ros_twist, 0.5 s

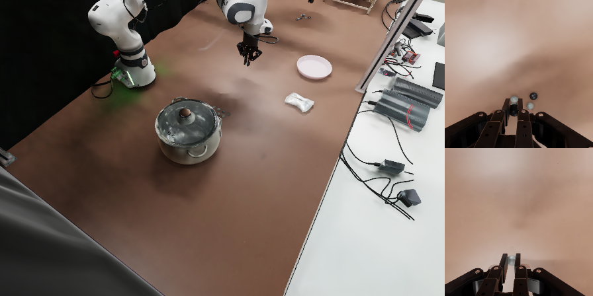R 435 -196 71, -4 -2 -100, 100 -5 -4, 15. L 503 545 88, 2 -2 -100, 89 -46 3, 15. Camera 857 -1143 855, -28 47 -84, 85 52 0

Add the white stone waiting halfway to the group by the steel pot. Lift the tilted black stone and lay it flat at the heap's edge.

right_twist: {linear: {x: -0.047, y: -0.288, z: 0.003}, angular: {x: 0.01, y: 0.01, z: 0.00}}
right_gripper: {position: 0.000}
left_twist: {linear: {x: 0.009, y: 0.016, z: 0.000}, angular: {x: 0.01, y: 0.00, z: 0.06}}
left_gripper: {position: 0.000}
